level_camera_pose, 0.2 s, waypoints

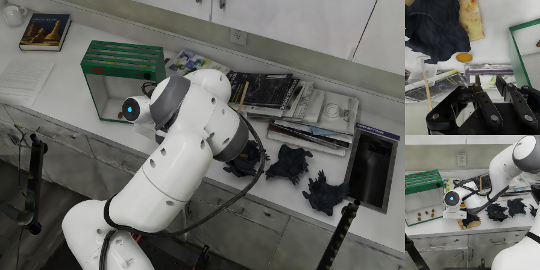R -104 1088 923, 32 73 60, -87 -2 49, 35. Camera 1227, 0 80 60, 100 0 0
R474772481532573560413498549035

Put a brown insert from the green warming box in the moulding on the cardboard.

R453776476537571560415500553035
